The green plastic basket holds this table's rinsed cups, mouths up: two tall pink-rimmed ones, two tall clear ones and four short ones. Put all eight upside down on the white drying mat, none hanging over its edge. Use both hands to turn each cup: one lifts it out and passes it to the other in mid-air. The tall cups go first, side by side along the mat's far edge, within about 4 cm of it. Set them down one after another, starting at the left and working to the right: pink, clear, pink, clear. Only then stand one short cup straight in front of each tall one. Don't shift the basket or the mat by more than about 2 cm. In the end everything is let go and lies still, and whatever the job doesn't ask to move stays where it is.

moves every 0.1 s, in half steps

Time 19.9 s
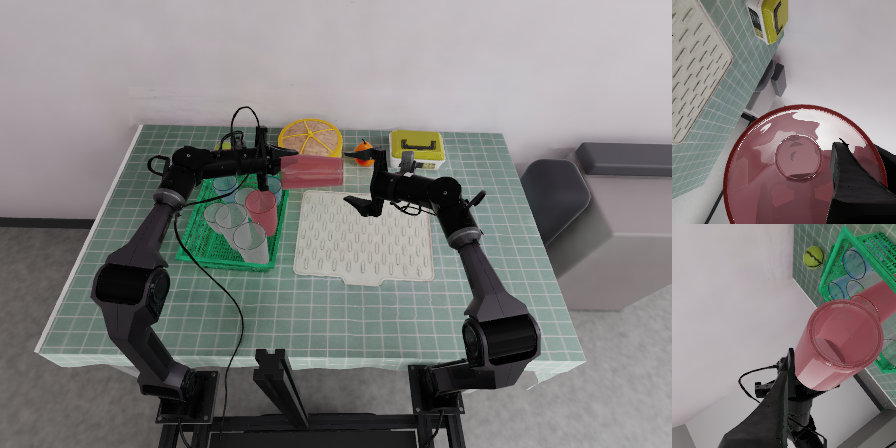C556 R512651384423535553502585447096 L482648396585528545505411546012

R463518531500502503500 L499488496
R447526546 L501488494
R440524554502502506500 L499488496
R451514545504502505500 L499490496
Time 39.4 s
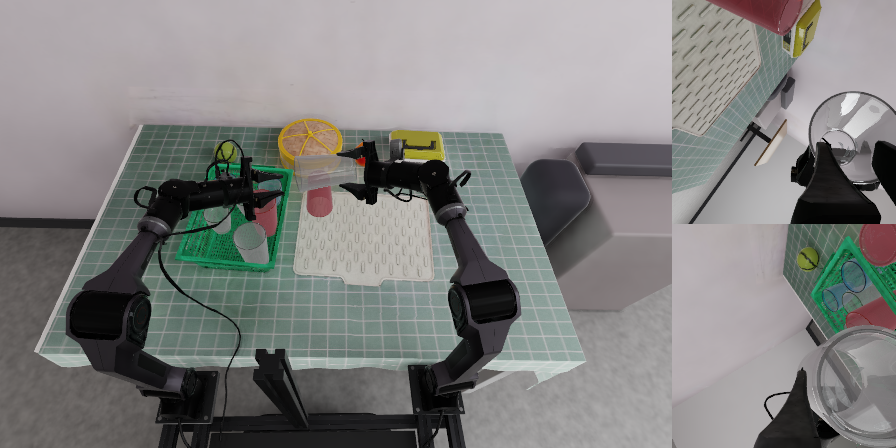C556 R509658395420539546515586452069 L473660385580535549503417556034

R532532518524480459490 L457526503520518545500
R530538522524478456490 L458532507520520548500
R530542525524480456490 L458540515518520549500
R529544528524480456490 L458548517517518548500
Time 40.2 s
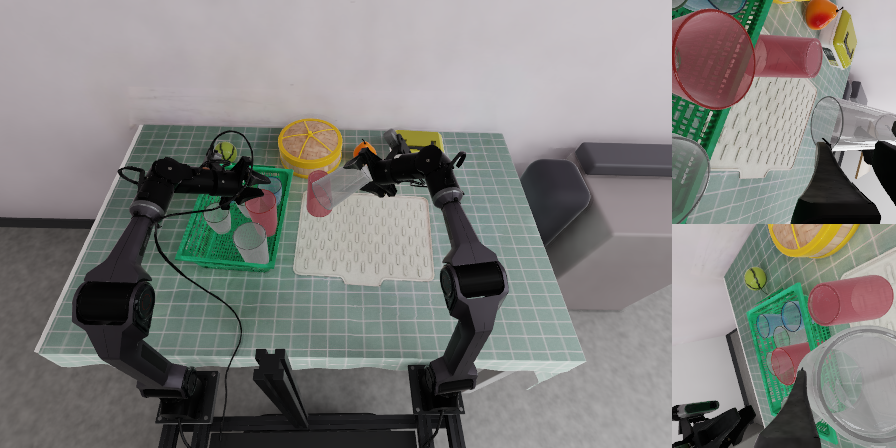C556 R519672402433562540559578477069 L463666388569558544549419531034

R520550532526478455490 L461550525517518548500
R517550535526478455490 L462550527518518549500
R511548537526478455490 L467550526518520549500
R511548540527478456490 L468550527520520548500
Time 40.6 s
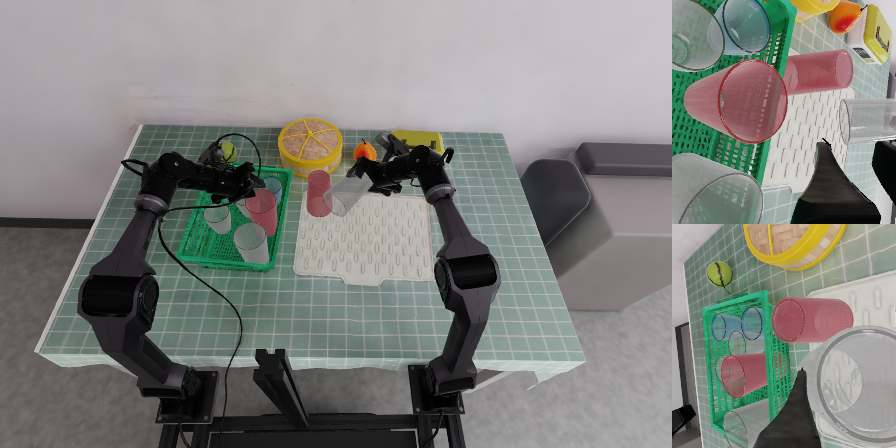C556 R523682407445573540579561495069 L457672391556571543573433515034

R509544544530480457490 L468548530520518548500
R508542547530480457490 L467546533521518547500
R505540549530480457490 L467542536521518547500
R502538549531478456490 L469542534522518548500
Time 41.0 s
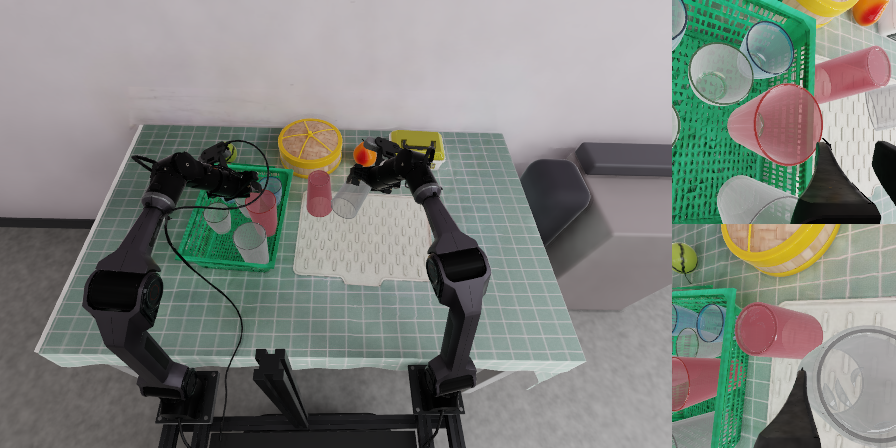C556 R525691413458579544590542511069 L453677393544578544587451500034

R497534548531478456490 L470540533524518547500
R493528546531480458490 L473536534523516546500
R492514539525486470490 L478532527516510533500
R491508535523488474490 L482534522513510530500
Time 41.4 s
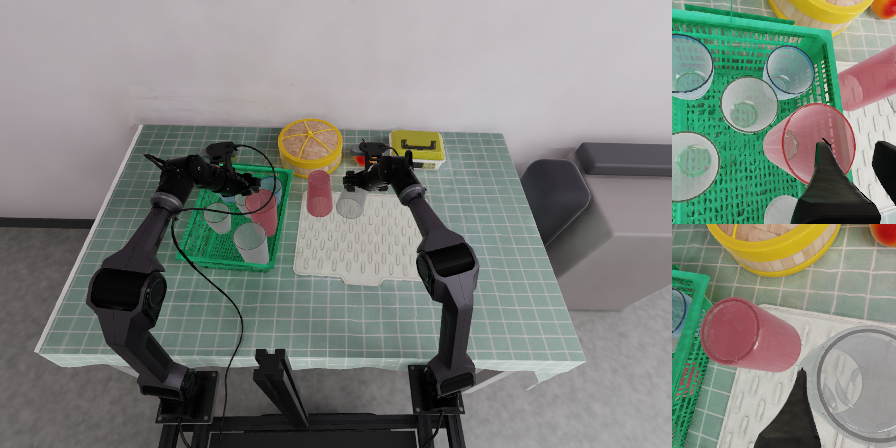C556 R524697418469582548594522525069 L450680397532580550595470487034

R489504531521488478490 L483534518511510527500
R490502530521488478490 L485534517511510527500
R489500529518490481490 L487530515510508525500
R488498527518490484490 L487528515510506523500
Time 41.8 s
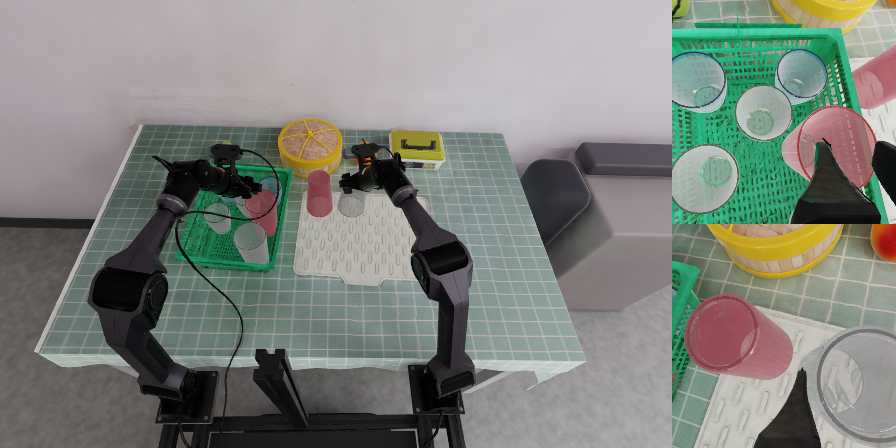C556 R523699421474581552595511531069 L449682398526581552596482480034

R487496525518492484490 L488528517509506521500
R487494525519492485490 L489528516509506521500
R488494524517492487490 L491524515508506519500
R490490520514494492490 L491522512505504514500
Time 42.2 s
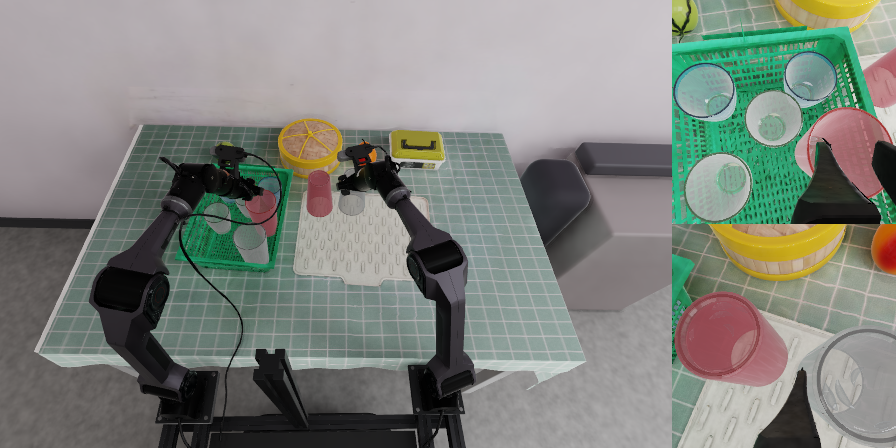C556 R522701423478581555594503534069 L448684399521581555597491477034

R492488516512496496490 L493520511505502509500
R494486515509498498490 L495518509502502506500
R495484514509498498490 L495516509502502506500
R494486512509498498490 L495516509
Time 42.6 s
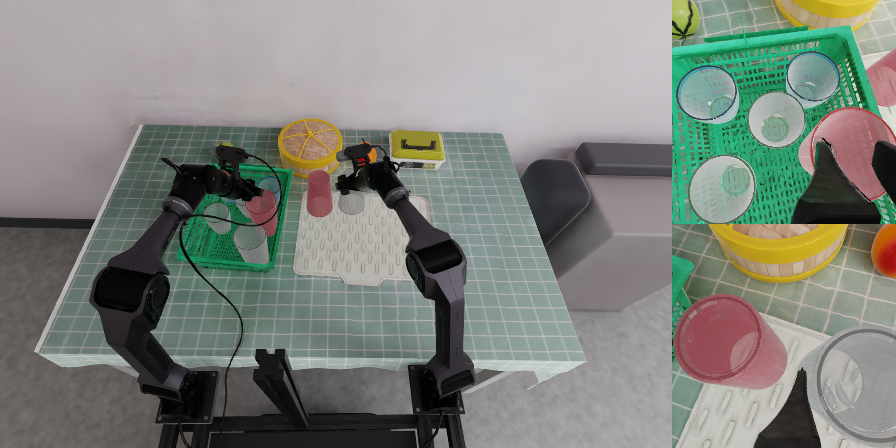C556 R522701424478580555594502535069 L448684399520581555597493475034

R496488511509498498490 L493516508
R496488511509498498490 L495516509
R495488509509498498490 L495516509
R495488509508498497490 L495516509
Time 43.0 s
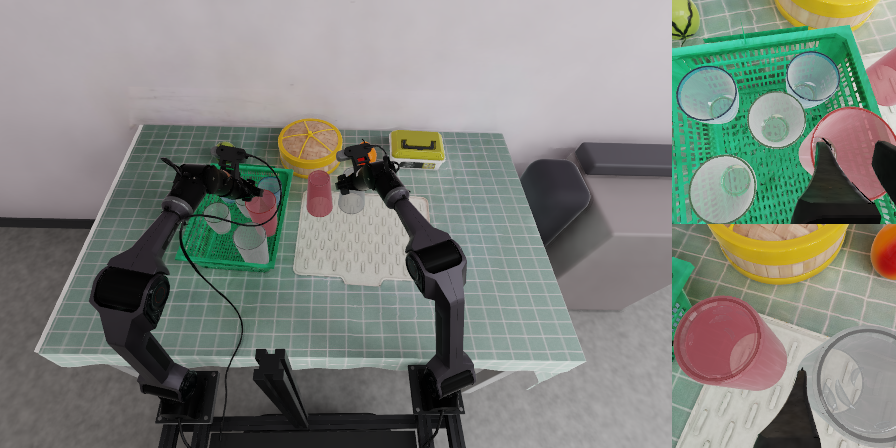C556 R522701424478580556594501535069 L448684399520581555597493475034

R496488508506498498490 L495516509
R496488508506498498490 L493516508
R496488508506498498490 L495514506
R496488508506498498490 L497510502
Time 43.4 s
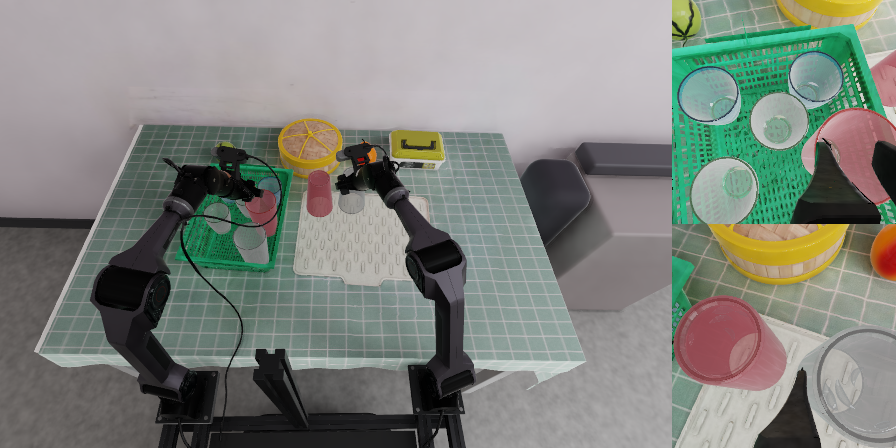C556 R522700424478580556594501535069 L448686400519581555597494475034

R496490508506498498490 L497506502
R496490508506498498490 L498504501
R496490508506498498490 L498504501
R496490508506498498490 L498504501
R496490508506498498490 L500504503
R496490508 L500504503
R496492505 L498504501
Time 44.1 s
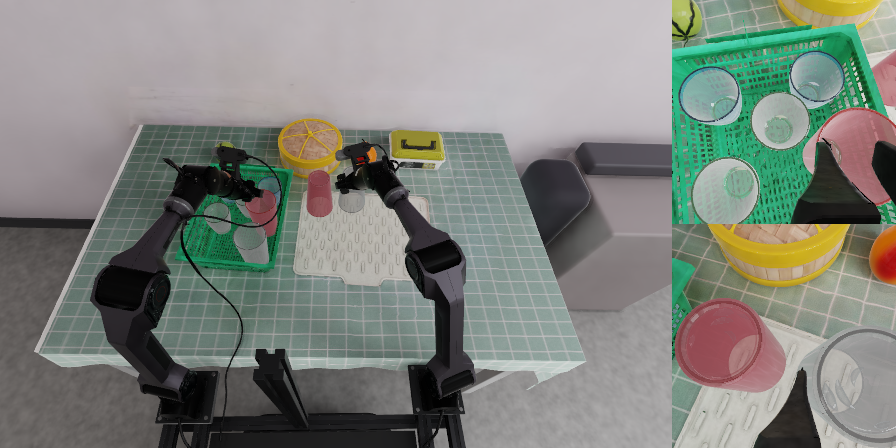C556 R522700425478579557593500536069 L448686400519581555597494475034

R496494505 L500504503
R498496504 L500504503
R498496504 L500504503
R498496504
R498496504
R498496504
R498496504
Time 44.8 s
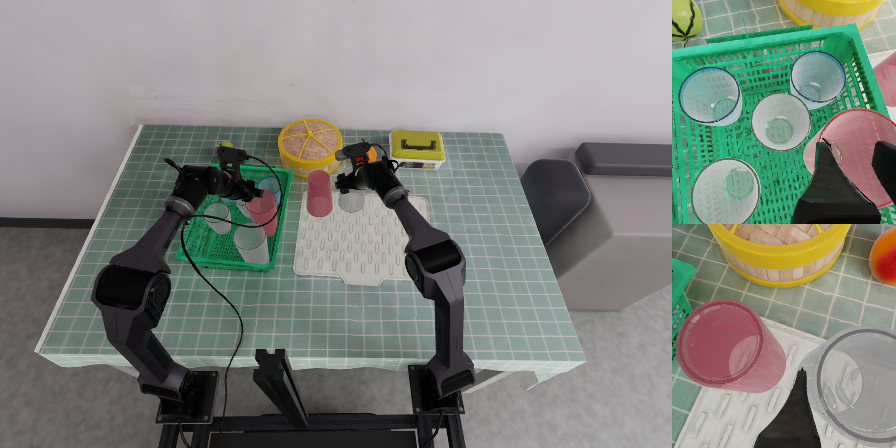C556 R522700425479579557593500536069 L448686400519581555597495475034

R498496504
R498496501
hold
hold
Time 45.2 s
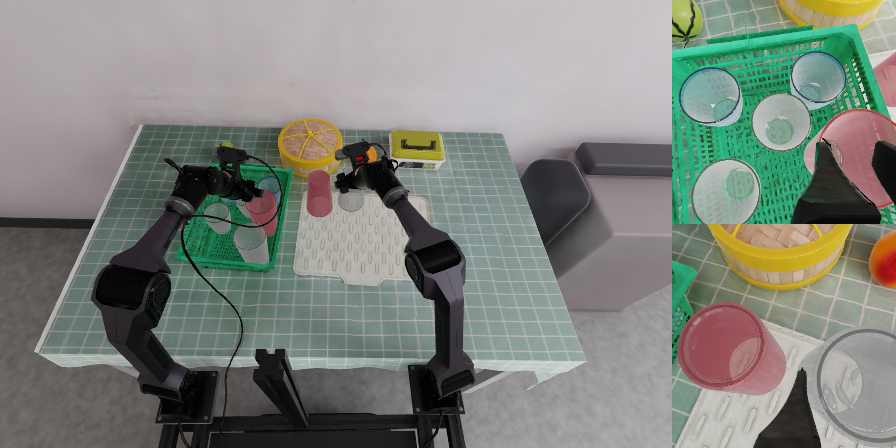C556 R521699425478579558593499536069 L448686400519581556597495475034

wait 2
R502510499498502501490 L494518505
R502520496495504504490 L487538513
R501528494492506503490 L489554519
R502532493491508505490 L496562521
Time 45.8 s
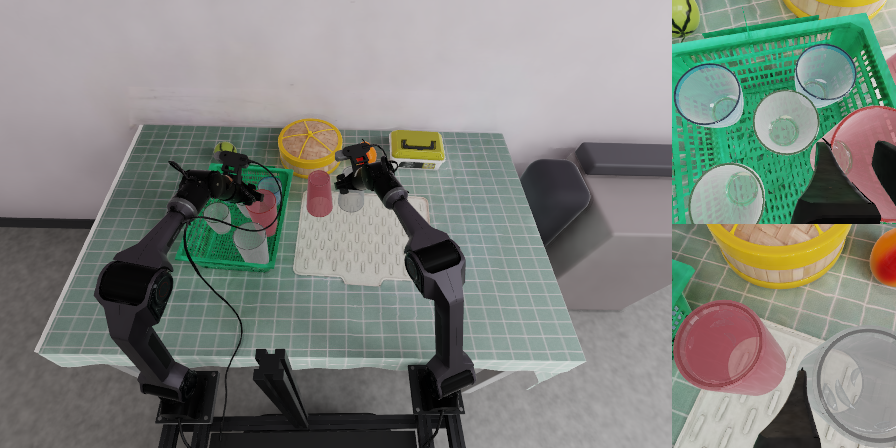C556 R521701425479579558594500535069 L447693402518581555596496474034

R502530493491508505490 L502558522
R502530493492508503490 L503552520
R501524494494506502490 L501536514
R501520494495506504490 L500524510
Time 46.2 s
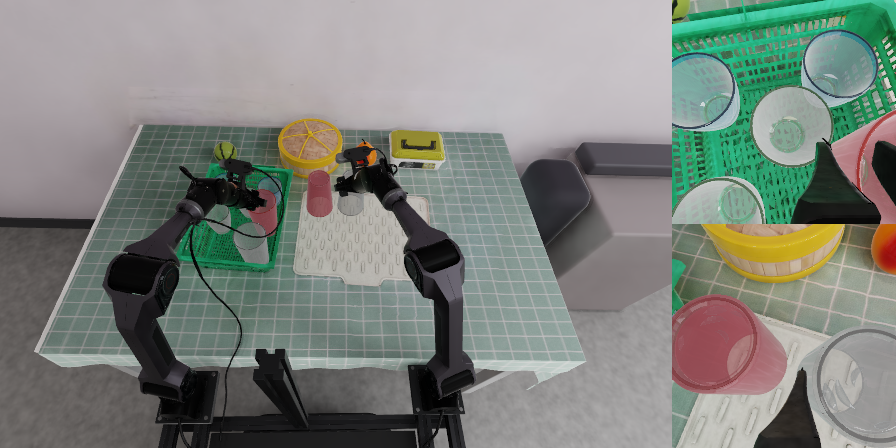C556 R522703424479580556595502532069 L447701404518582555597496474034

R502516496497504502519 L502510506502498496466
R502514496496502501519 L501502504502498496466
R502510496496502501513 L500500503500498497481
R502510496 L500502500498498497487
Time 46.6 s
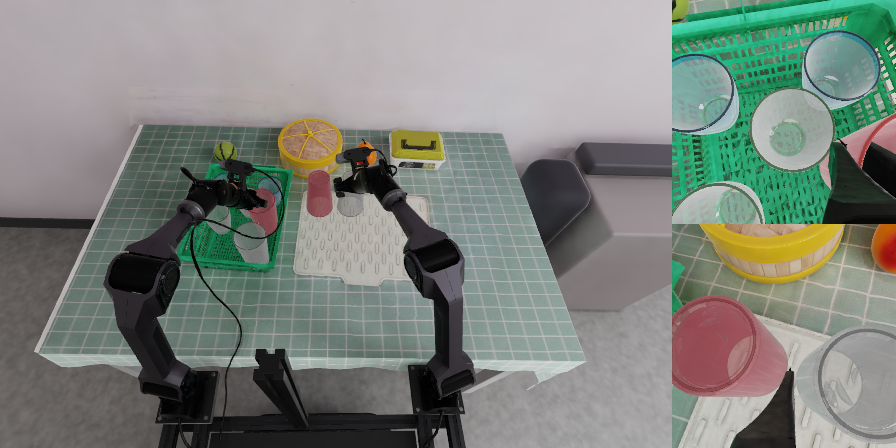C556 R521704424479580557595503531086 L447702405518581556596496474014

R501510494 L500500500499498496487
R502512493 L500500500498498497487
R504502489 L496490495
R505490486 L495480491
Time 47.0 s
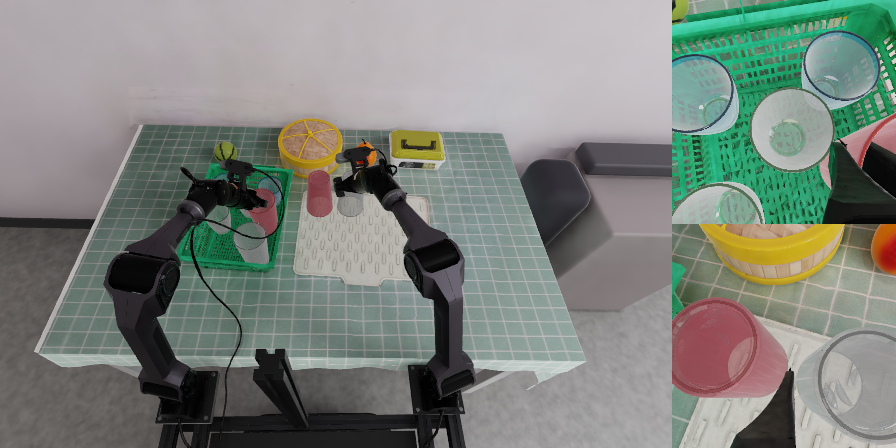C556 R521704425479580557595503531086 L447702405518581556596496474014

R508468478 L492458486
R510446474 L491436482
R510434467493504508500 L482408483496492488490
R509434463488508514500 L475384491496488478490
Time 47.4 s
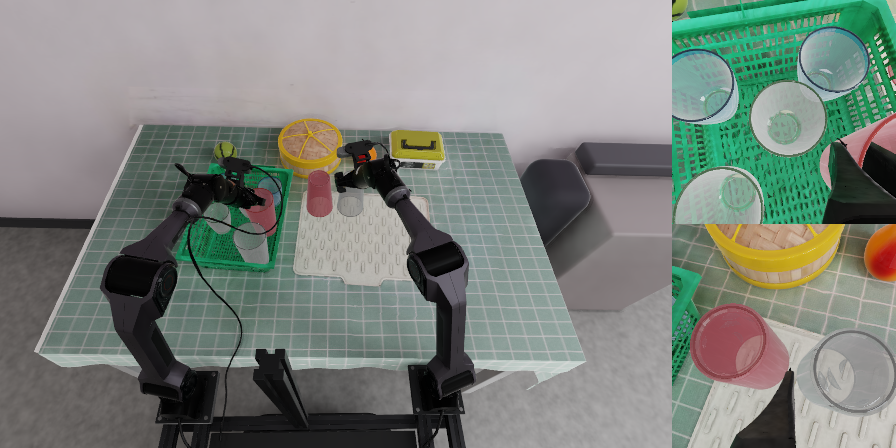C556 R522695422478579557595503532086 L446696403519583552596494474014

R508440458482514526500 L472378494491482466490
R507446457476516534500 L478380492487480457490
R504450454473520541508 L497396487484478454490
R503452452473520544508 L515408483483478452490
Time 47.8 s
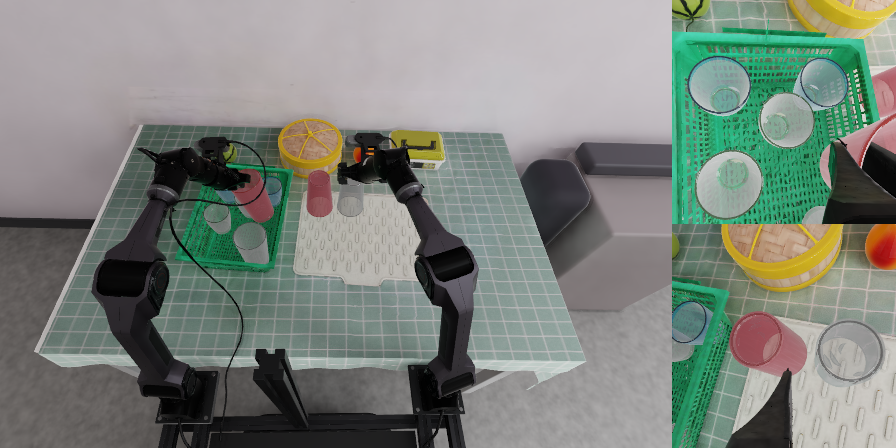C556 R522685416469579552595522522092 L442680402529582550596474487014

R499454450471520545505 L534430481480478452490
R498456448471520545500 L544442479479480450490
R497458447471518545500 L551452478479480450490
R496460445473518546500 L556456477481480449490
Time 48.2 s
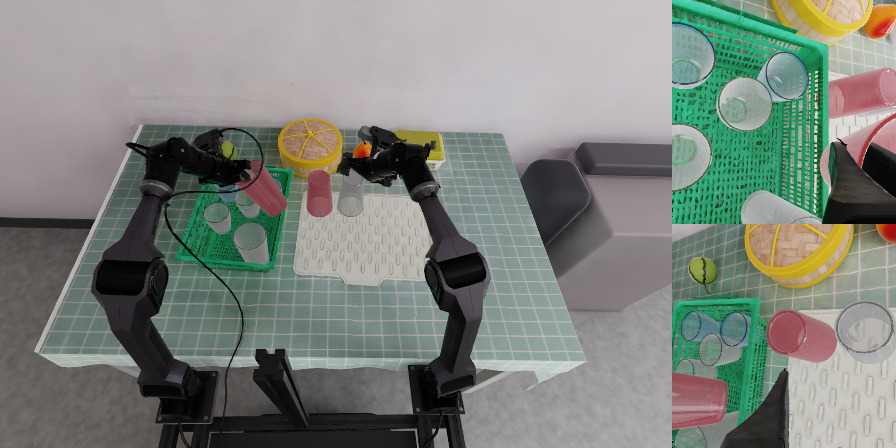C556 R521677410456576548589546509094 L449674400542579545588452502014

R494464444470518546500 L560458476482478451490
R493466445470518546500 L563458474482478451490
R493466445470518546500 L565458473482480451490
R493466445470518546500 L569454472484480449490
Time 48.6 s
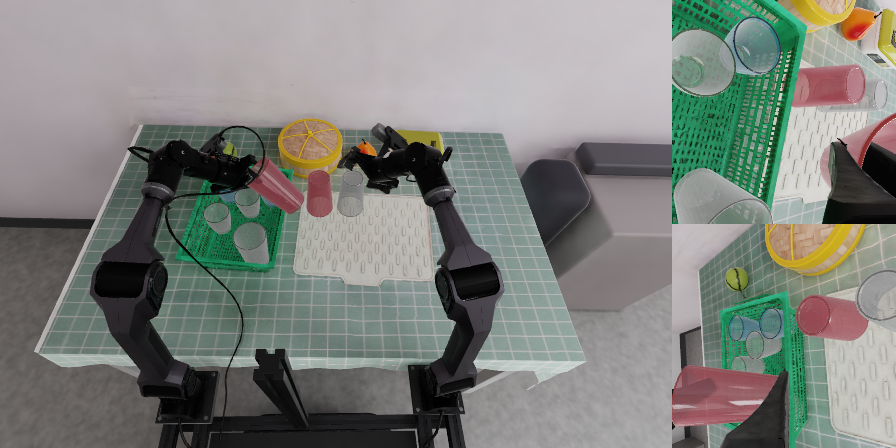C556 R519670402444569545575566493094 L457672396555573541573434519014

R491468446470518546500 L569452475484480449490
R491466449471516548500 L569454475484478449490
R490466452471516548500 L564454475485478451490
R490466455473518546500 L562454475486478450490
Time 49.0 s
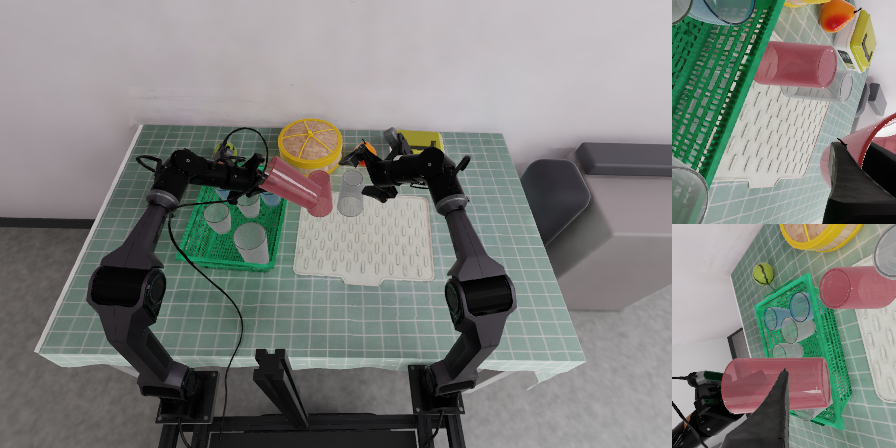C556 R517664395434561543559578479094 L466670393564565541556424533014

R490466457474520548500 L558454477486480450490
R491466462476520547500 L554454478486480450490
R495476474481512535500 L537456486492486463490
R496480478480512533500 L533456487492486463490
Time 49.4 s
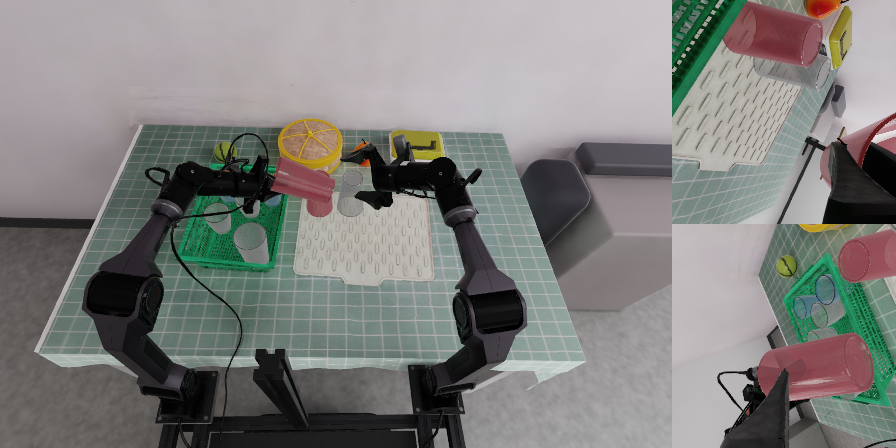C556 R515658389425550544536586465094 L475669390573553543532418547014

R496482478480512533500 L530458487490486465490
R496484478482512532500 L529460485491486466490
R495484481484510528500 L527460486493486468490
R496484485485510527500 L523460487493488468490
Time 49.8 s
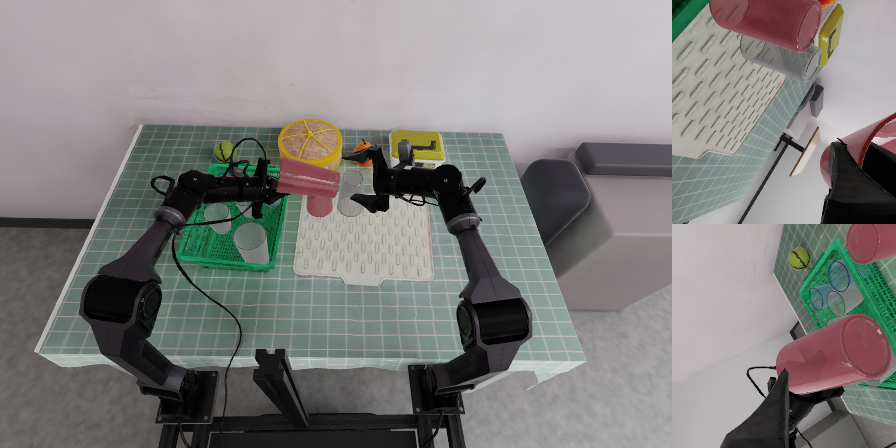C556 R514655386422542546522588457094 L479668388577545545516418555014

R496486485485510527500 L521460488493488468490
R499490488486508524500 L517460489496490472490
R496490488486508524500 L517460489495490471490
R494488489486508524500 L517460489494488469490
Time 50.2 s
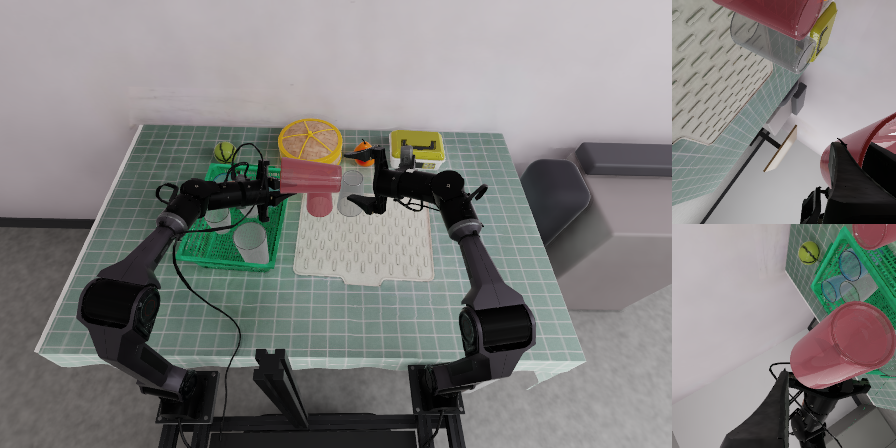C556 R513653385420536548510587452094 L481667387579538548502420560014

R495490491488506520500 L514462492498492474490
R497494492491502515500 L509464493501496482490
R497500492492500509500 L505464494504498489490
R497502492495498506500 L505466494507500492490
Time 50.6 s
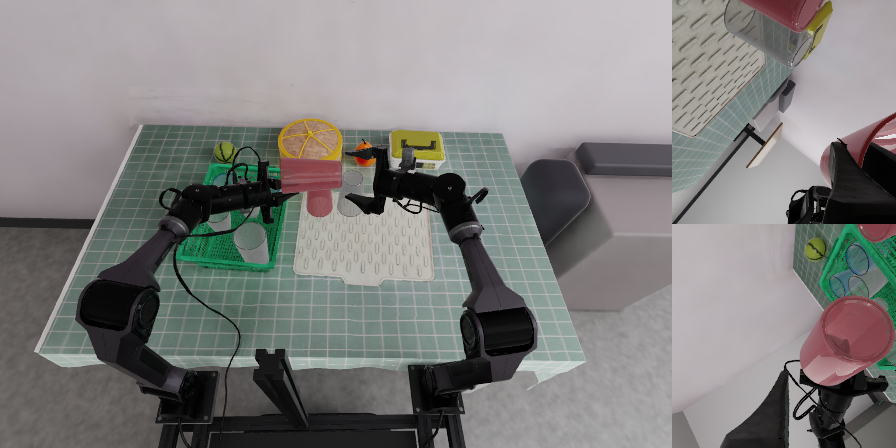C556 R512651385420533550504586449094 L482666387579535550495422562014

R497502492495498506500 L504466492505500494490
R497502492494498505500 L504466492505502494490
R498502494495498504500 L504466492505502494490
R498502494495498504500 L504468492505502494490
R498502494 L504468492505502494490
R498502494 L504468492505502494490
R498502494 L504468492505502494490
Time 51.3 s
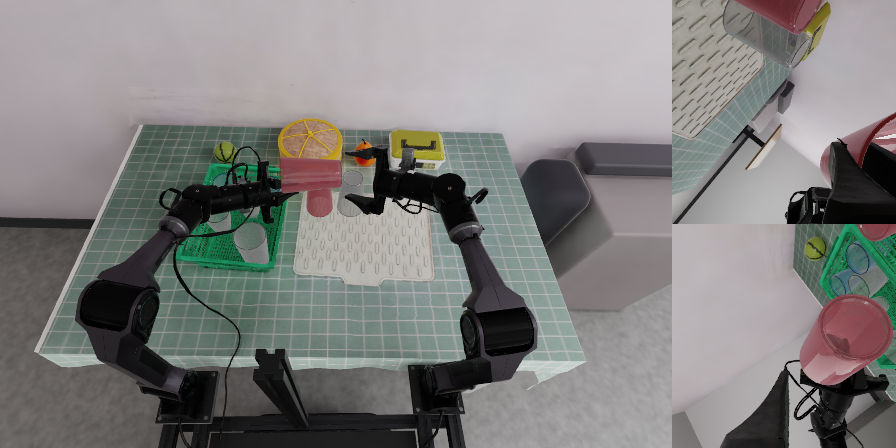C556 R512651385420533550503586449094 L482666388579535551495422562014

R498502494 L504466492505502494490
R498502494 L504470495505502494490
R498502494 L504478495504502495490
R499502496 L504482495
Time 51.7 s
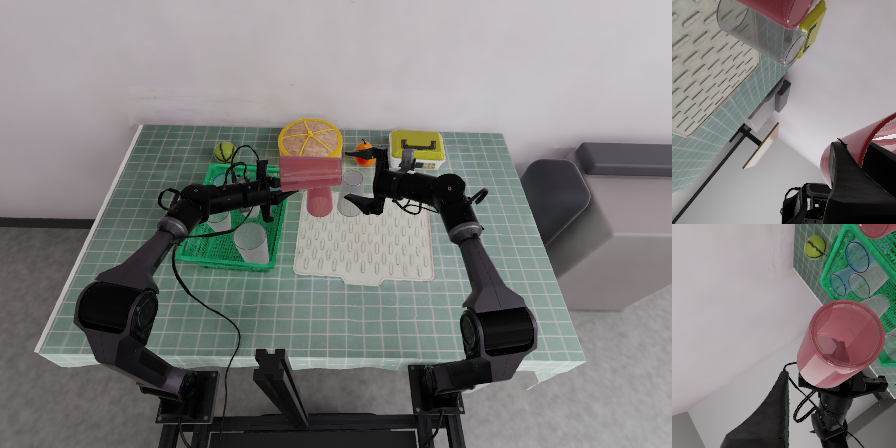C556 R512651385419532549502585448094 L482664387579533551493421561014

L504484495
L502484496
L504484495
L504484495
L504486495
L504486495
L502484496
L504486495
L504486495
L502486496
L502486496
R479508516501498502500 L504486495
R459518529501494502500 L504486495
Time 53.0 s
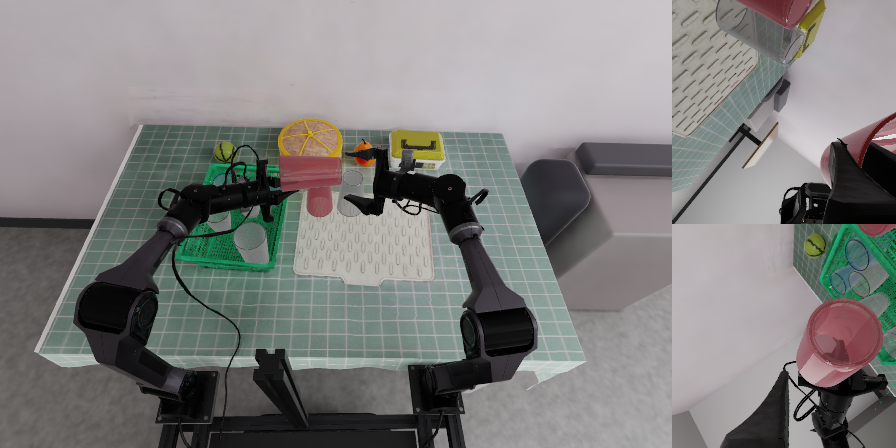C556 R511652385418532548502585447094 L482664387579533552493421561014

R439528545501492502500 L502486496
R428532554501492502500 L502486496
R449524542 L504486495
R464516533503498500500 L504486495
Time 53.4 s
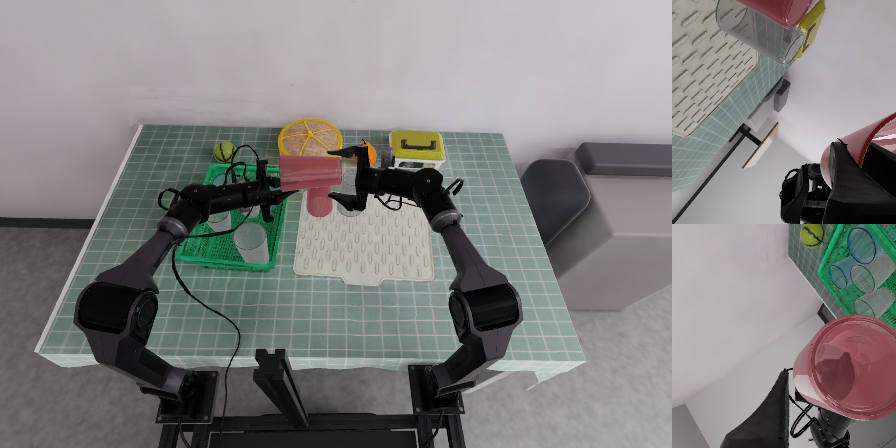C556 R502657390416531544504584446094 L482664387579533552493421561014

R471510525 L504486495
R480504520504498499460 L502486496
R487504515503500498460 L502486496
R491502512503500498473 L502486496
